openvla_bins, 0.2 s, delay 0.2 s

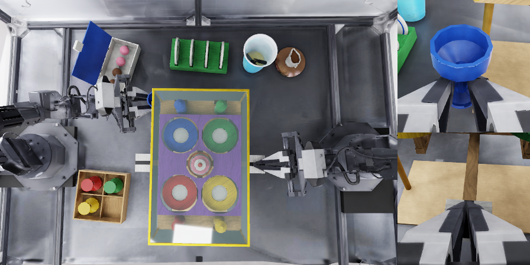R 150 81 686, -91 11 40, -8 -99 8, 0. L -114 -82 745, 94 -9 33, 12 99 -8, 11. Camera 865, -1 -9 -100

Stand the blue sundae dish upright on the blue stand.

128 130 153 130 135 127 0 141 151 120 128 128 133 0
